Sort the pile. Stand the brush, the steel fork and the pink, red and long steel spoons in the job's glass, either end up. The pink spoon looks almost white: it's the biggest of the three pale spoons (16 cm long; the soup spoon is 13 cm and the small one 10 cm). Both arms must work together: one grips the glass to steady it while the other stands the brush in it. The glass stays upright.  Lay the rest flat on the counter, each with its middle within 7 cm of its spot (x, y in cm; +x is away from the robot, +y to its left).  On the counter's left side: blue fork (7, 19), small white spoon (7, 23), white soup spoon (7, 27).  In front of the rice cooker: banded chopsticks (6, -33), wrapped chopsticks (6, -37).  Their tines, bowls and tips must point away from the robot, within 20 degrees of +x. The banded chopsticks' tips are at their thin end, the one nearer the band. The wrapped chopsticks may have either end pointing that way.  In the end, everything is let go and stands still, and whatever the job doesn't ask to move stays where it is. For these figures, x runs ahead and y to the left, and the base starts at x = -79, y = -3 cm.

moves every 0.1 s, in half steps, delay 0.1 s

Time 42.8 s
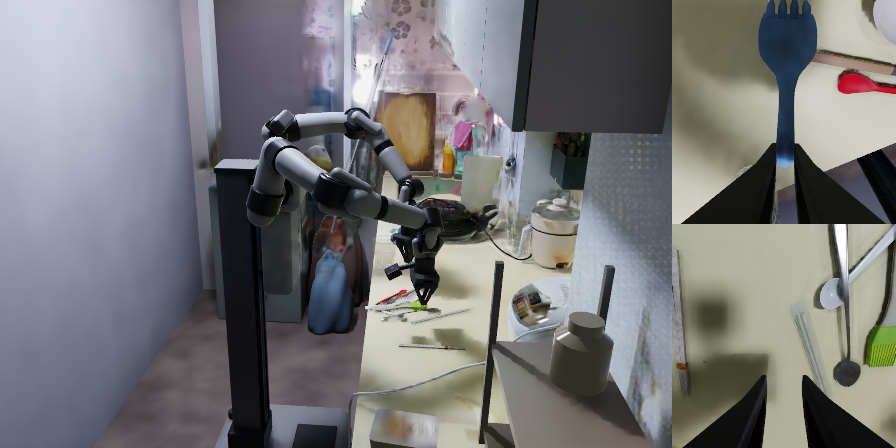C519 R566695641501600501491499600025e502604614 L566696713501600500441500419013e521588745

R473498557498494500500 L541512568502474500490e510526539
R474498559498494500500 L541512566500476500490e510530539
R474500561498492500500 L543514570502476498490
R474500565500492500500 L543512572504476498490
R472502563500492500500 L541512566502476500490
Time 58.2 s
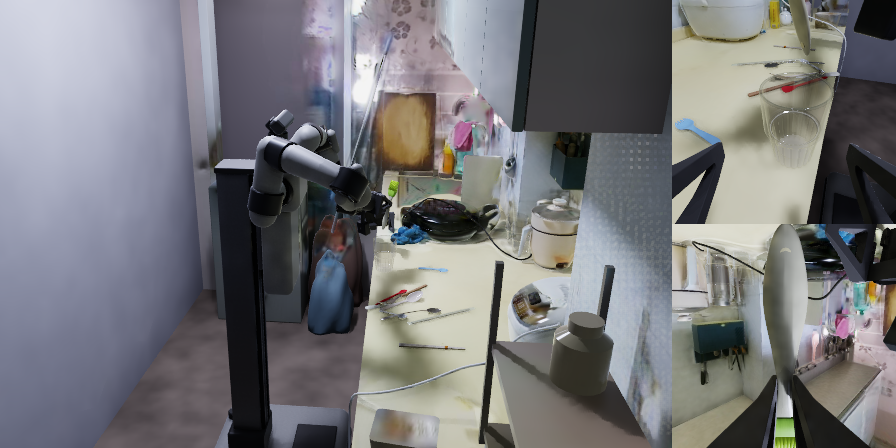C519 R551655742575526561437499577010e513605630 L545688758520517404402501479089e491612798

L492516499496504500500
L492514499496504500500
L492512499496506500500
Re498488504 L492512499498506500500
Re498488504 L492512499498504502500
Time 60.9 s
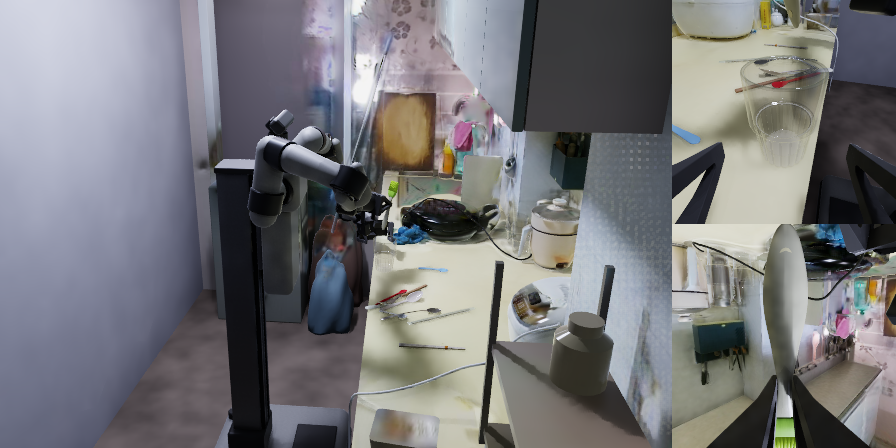C519 R552656742575526561437499578010e514604630 L545694750516514402401500483089e496619797

R500506500 L514504438
R500508500 L511506429
R498508502 L515502424
R496508502 L511498451
R496508502 L505496473
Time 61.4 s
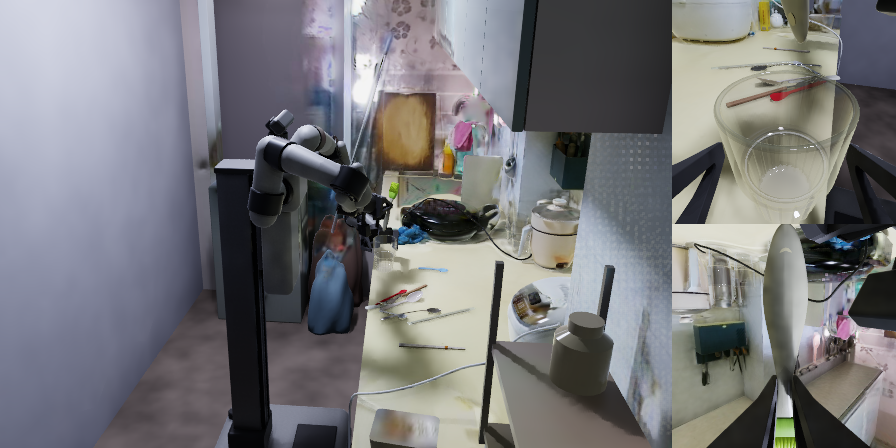C519 R552657742575526561437499577010e514605631 L548696736516513402401500483089e500620794

R498508500 L503498492500500498461
R500508500 L500498498500500500461
R498508500 L500498498500498500472
R498506500 L502496498500498500472
R498534500 L502498500500498500472
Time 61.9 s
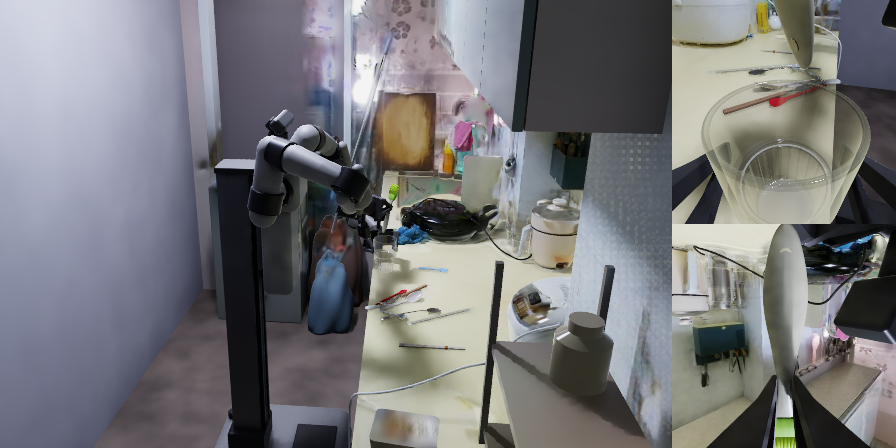C519 R552658742575526561437499577010e515607631 L548696735516513402401500484079e501620793

R500560500
R498558500
R496542504
R494536505
R496542500
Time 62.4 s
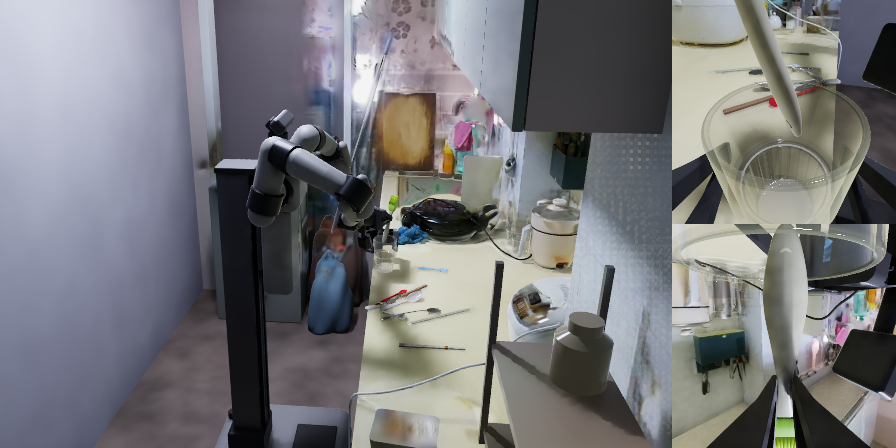C519 R552670742575526561437500577010e517613633 L548696735517513402401500483079e501620793

R496536500e508510515
R498520502e508500515
R496516504
R500512502
R498516500
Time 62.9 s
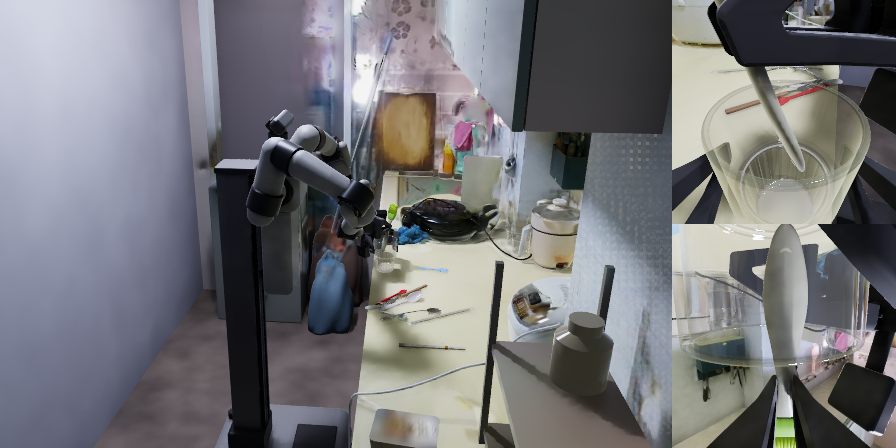C519 R552676742575526561437499577010e518617636 L548696735517513402402500483079e501620793

R496514500
R498510500e503496510
R498508500e503492512
R498508502
R500506502
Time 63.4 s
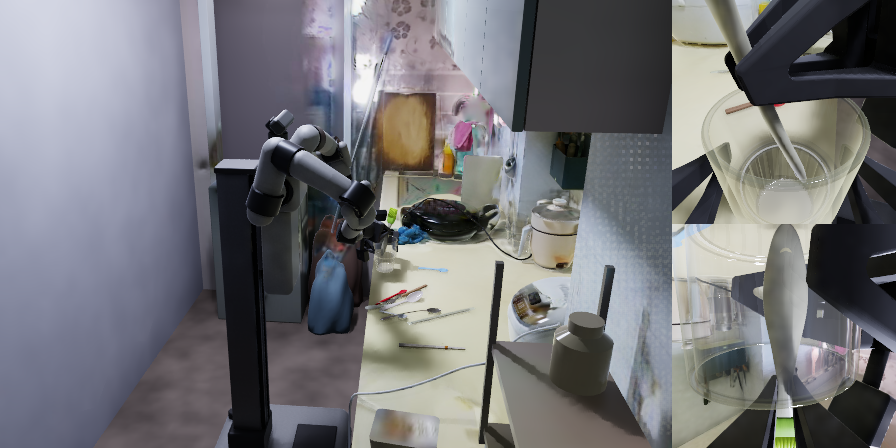C519 R551679742574526562436499577010e519617637 L548696735517513402402500483079e501620793

R500506500
hold
hold
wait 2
R498500500498498500514
R498500500498498500514
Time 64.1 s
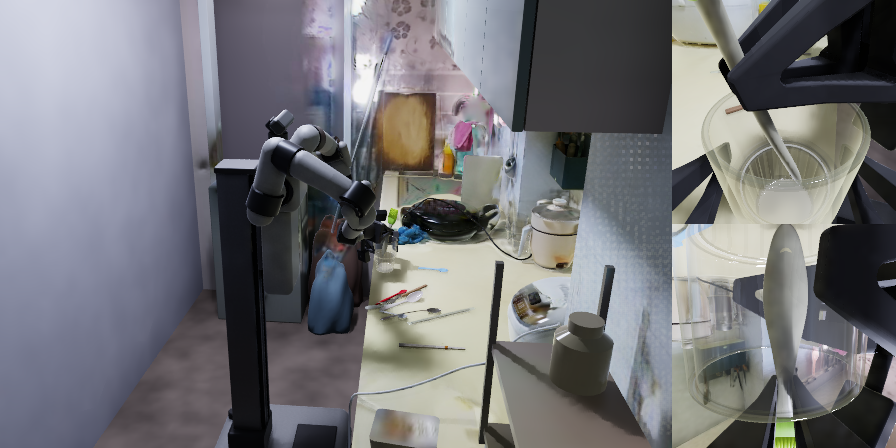C519 R552680742575526561437499577011e519618638 L548696735517513402402500483079e501620793

R498500500500498500512
hold
hold
hold
hold
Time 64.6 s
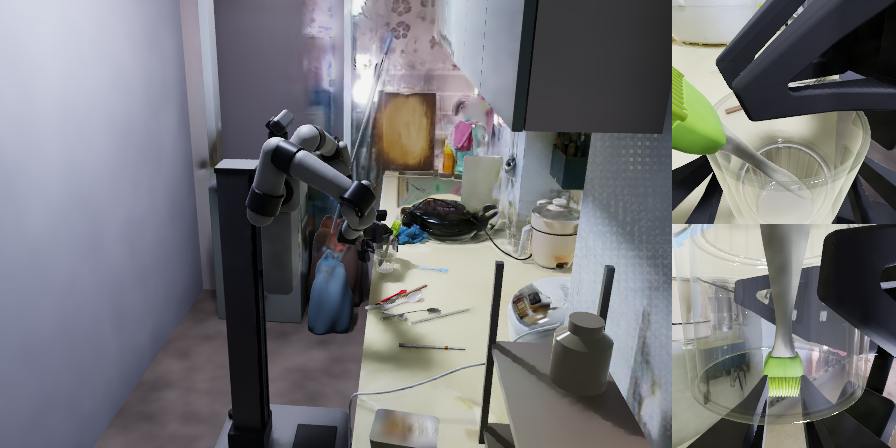C519 R552680742575526561437499577022e519617638 L548696735517513402402500483079e501620793

hold
hold
R480484482
R460472464498502500500
R449462453
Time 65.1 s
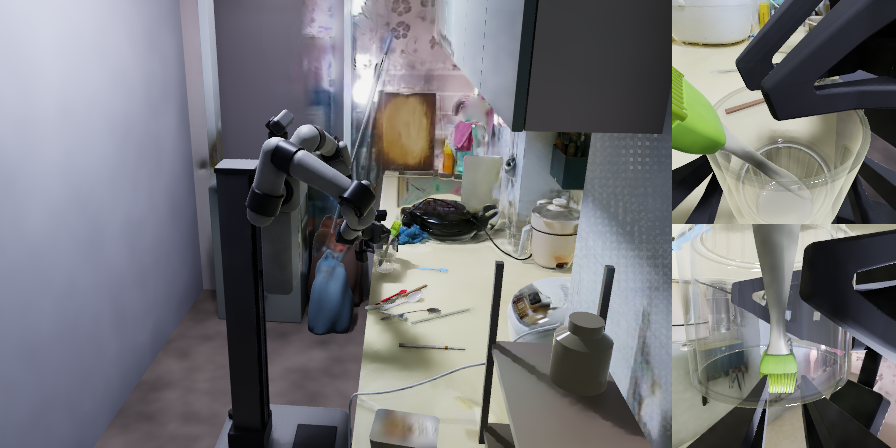C519 R546679739573528562435498576022e517615636 L548696735517513402402501483079e501620793

R477468466
R495484452493506507500 L500498500500500500514
R502492434485508515500 L498498500500502500512
R500496434485506515500 L500498500500502500511
R514504434484508518500 L502496500
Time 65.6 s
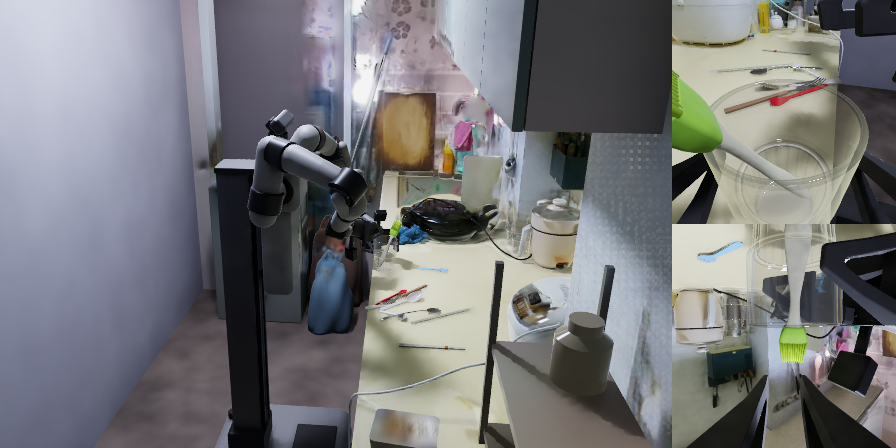C519 R543675727573537557439499579022e511605628 L548696735517513402401500483089e501620793

R520512432480510524500 L502494498
R521504448485508515500e465470467 L502496498
R520496460489506511500e471480473 L497492528
R514504458488506517500 L491488557
R517508450486506519500 L492486579
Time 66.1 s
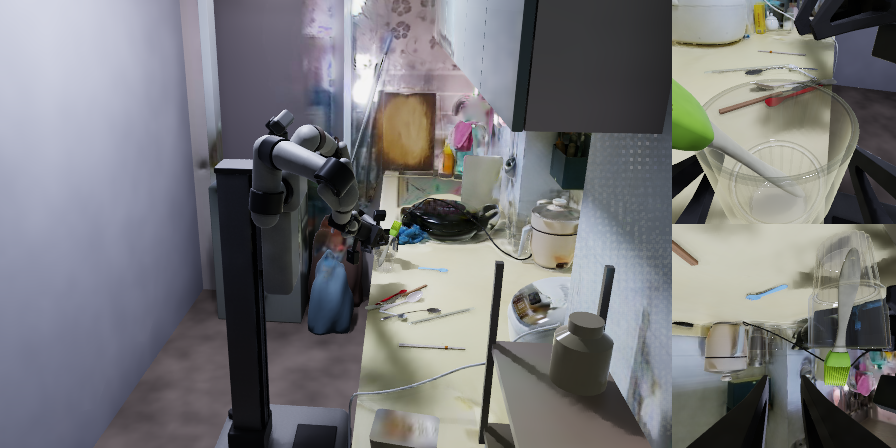C519 R546680714568556547444500583022e503597621 L546696736515512402401499485089e500620794

R517496468493504511500 L498490562
R518500460491506513500 L498488557506502499500
R519508446486508519500 L494484563510508499500
R527502445486508517500 L499482568512508499500
R525504443486508519500 L503488552518512500500
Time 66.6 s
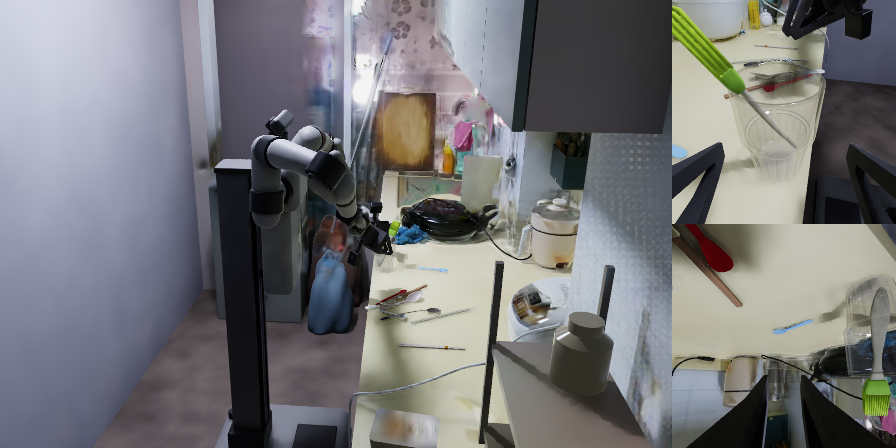C519 R549684703560571537448499586022e498592618 L543694751511516402401499489089e496618797

R524508437484508524500 L507488525522520500500
R523502448488506517500 L509486513518516498500
R523500450490506517500 L509486509518518496500
R519506444488508525500 L501494512524522498500
R523502450488508519500 L505490512518518498500
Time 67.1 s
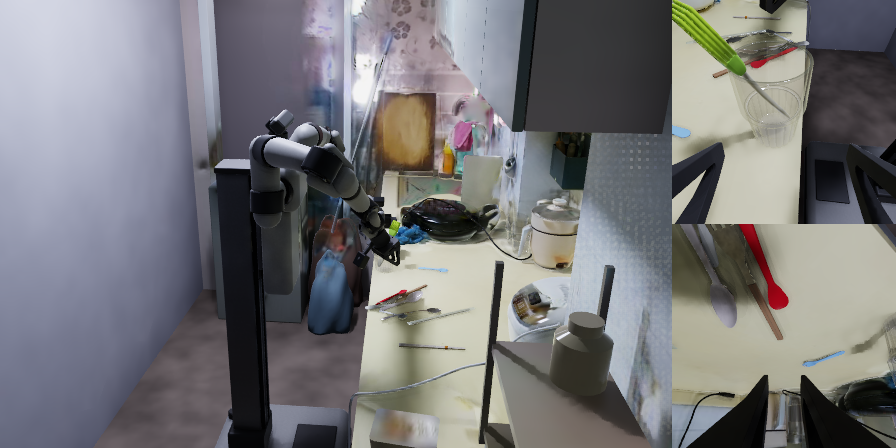C519 R554688686544587523455499589022e496589619 L543693758495536407400499505089e495611796

R520502454490506519500 L511486511518516496500
R515508450488506525500 L505492512522520496500
R522504454490506519500 L509488509518518494500
R518504458492504521500 L511486511518516494500
R513510452491506527500 L503492514524520496500e496478498
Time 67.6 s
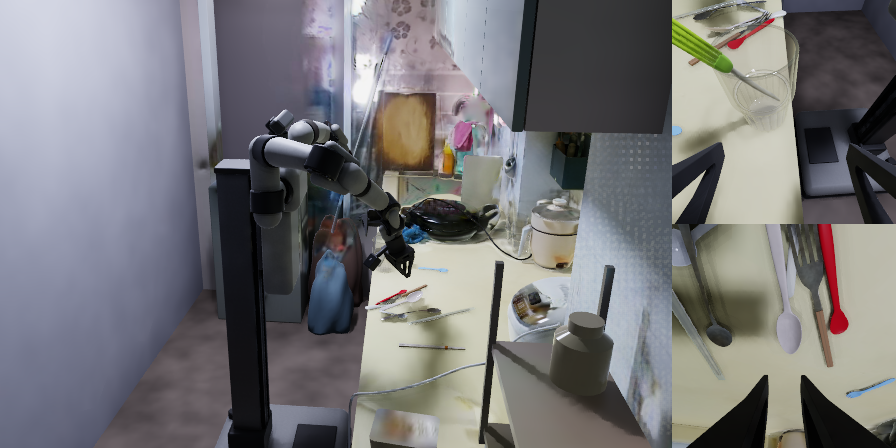C519 R558691673528595512460500592022e499589621 L543692761483550415402500520089e496606795

R518508456492506521500 L505490512520516494500e494482501
R512510461492506523500 L513484509515516491500
R512512455493506529500 L508488515519520492500
R516508460494506521500 L509488511517516492500
R508530475495502515500 L511486507515514490500
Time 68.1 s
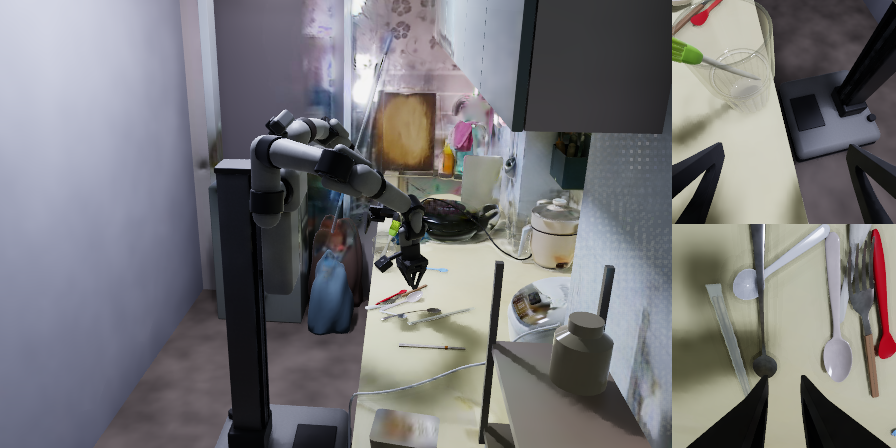C519 R564694657509600502468501595022e505593625 L543691764472565429407500537089e495602794

R503552486497500514500 L507490509517516492500
R504560482497502514500 L509490509517516490500
R499532494499500508500 L512490501507508493500
R501506506 L508490503511512491500
R501492510 L505490510521522488500
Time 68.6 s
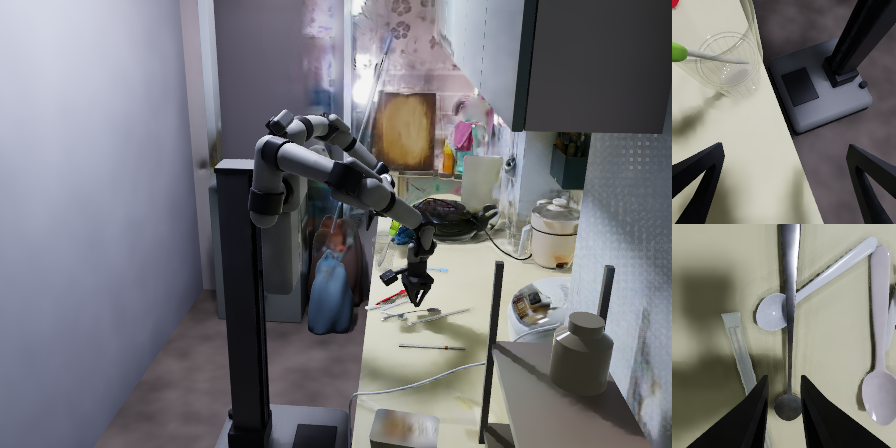C519 R564705654500600500470500595022e510601627 L543691768468576443412499548089e495598792

R503492508 L511484511522526482500
R503492508 L515482509522526480500
R503492508 L509486511522526480500
R503492508 L509486509520526480500
R503492508 L513484509518526478500
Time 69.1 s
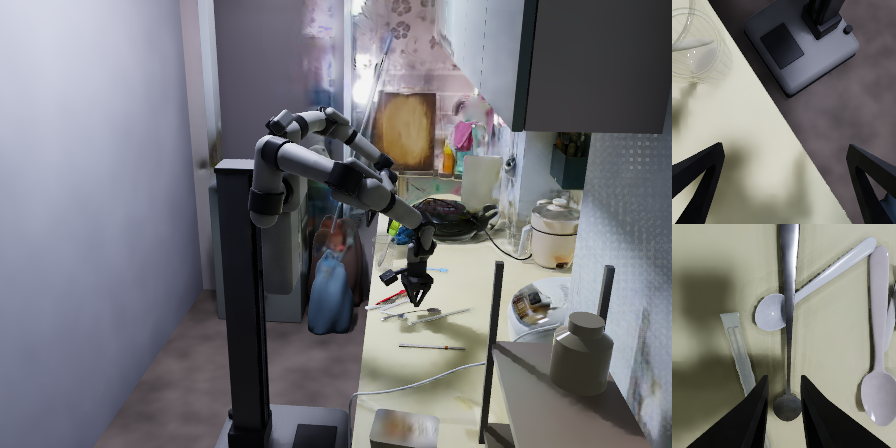C519 R564705654500600500469500595022e510601627 L544690772470590468426499567089e493593791

R501494506 L511486509518526476500
R500494504 L511486511518526476500
R500494502 L509484511518526476500
R500496500 L509486513514522477500
L507486509510518479500
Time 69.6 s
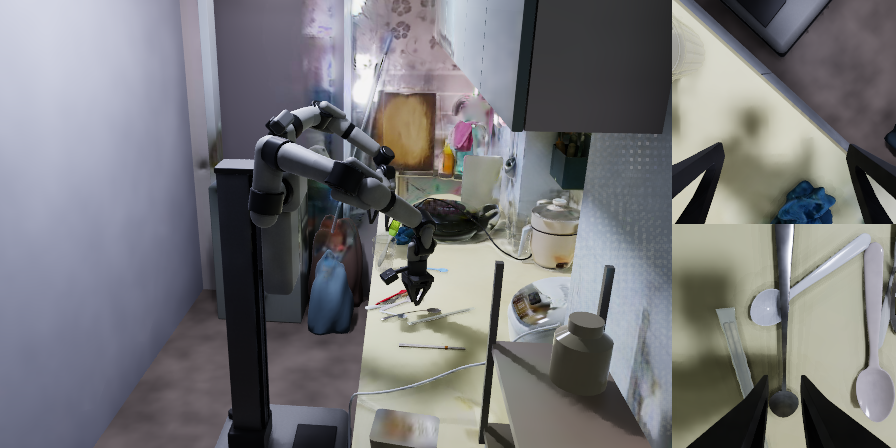C519 R564704655501600500469500595022e511600627 L545688775483598490445499584089e488588790

L507488509508514481500
L507488507506516481500
L507488507506516481500
L507488507508516481500
L506488503505508487500
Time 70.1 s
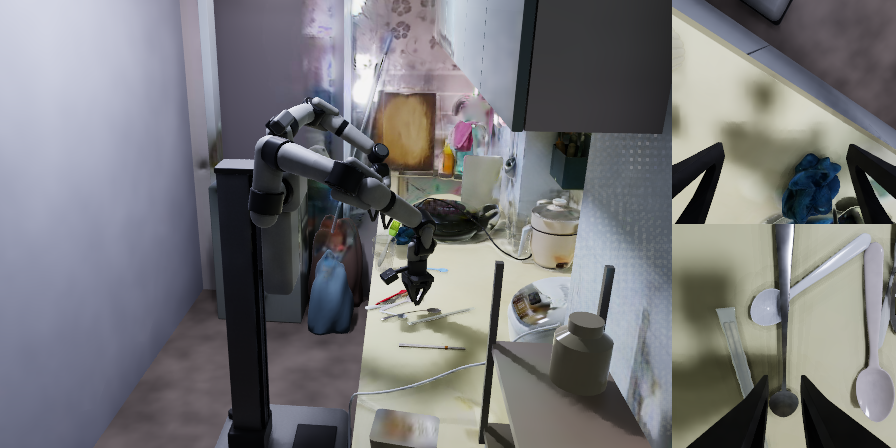C519 R564704655501600500469500595022e511600627 L545687777496600499457499590089e483585791

L506490499
L504492498
L504494496
L504494496
L504494498
L504494498
L504494496
L504494496
L504494498
L504494498
L504494496
L504494496
L504494496
L504494498
L504494498
L504494498
L504494498
L504494498
L504494498
L502496498
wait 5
R500502500
R500506500
R502508500
R500512502
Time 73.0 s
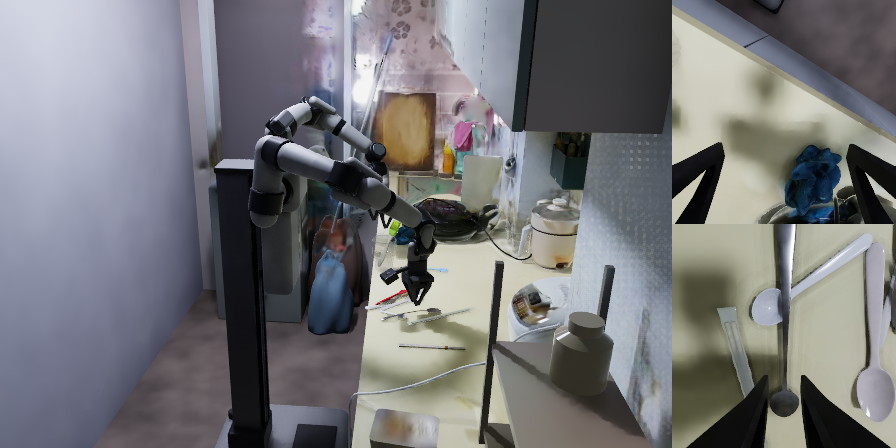C519 R564704655501600500468500595022e511601627 L546687778500600500459500591089e481585791

R500514502
R502514502
R504512500
R504512500
R504514500
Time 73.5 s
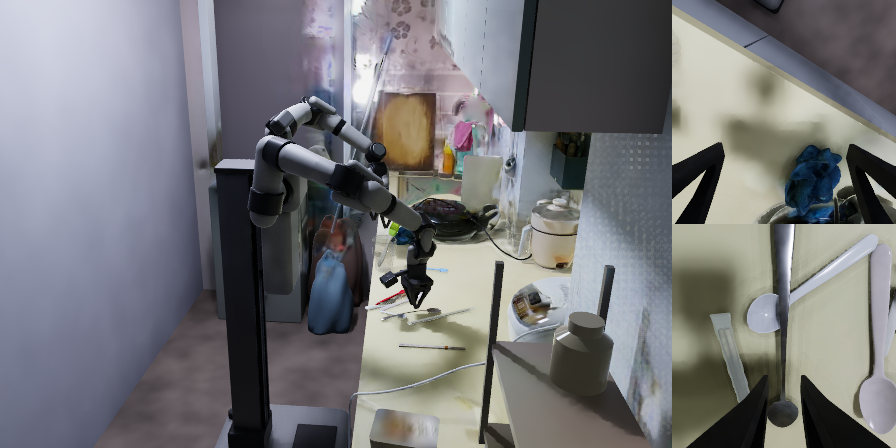C519 R564707655500600500468500595022e511602627 L546687778500600500459500591089e481585791

R502512500
R502510502
R502510500
R502514500
R502514500
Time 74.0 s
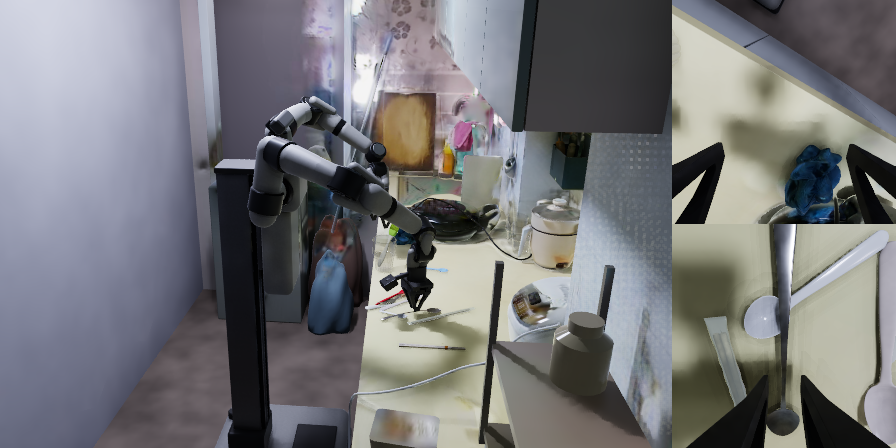C519 R564710655500600500468500595022e512604627 L546687778500600500459500591089e481585791

R502514500
R502514500
R502514498
R500514500
R502510500
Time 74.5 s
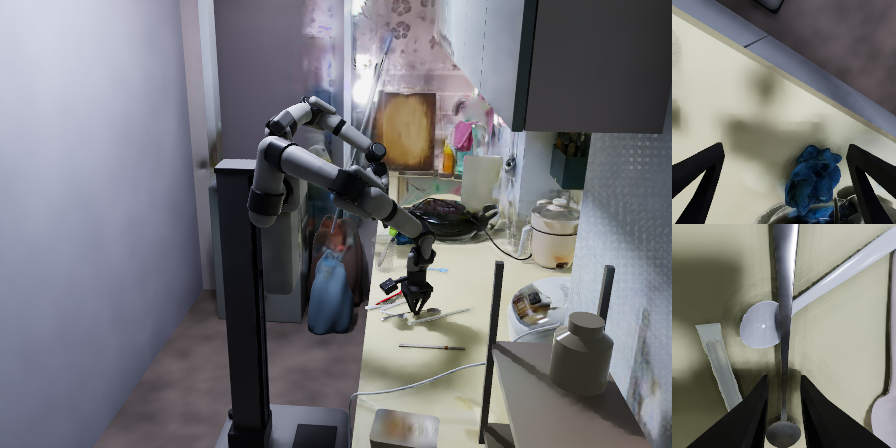C519 R564712655500600500468500595022e513606627 L546687778500600500459500591089e481585791

R502508500
R502508498
R502508500
R502508500
R502510500
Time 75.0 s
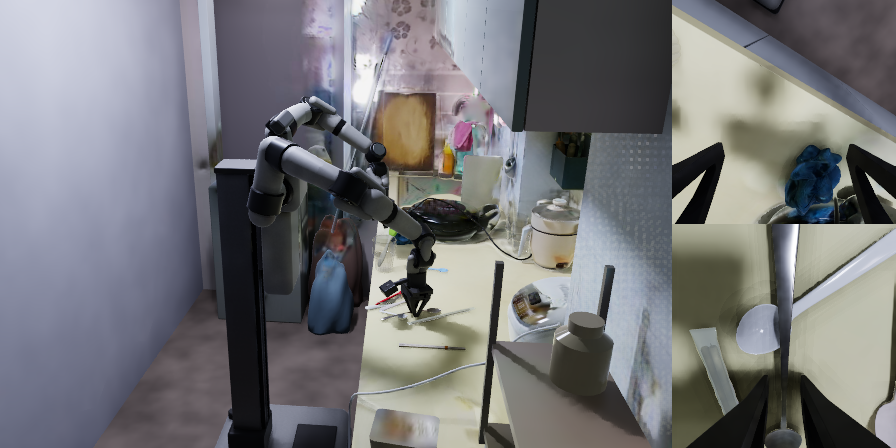C519 R564714655500600500468500595022e513607627 L546687778500600500459500591089e481585791

R500500500
hold
hold
hold
R502500500500500500477
R502500502500500500477
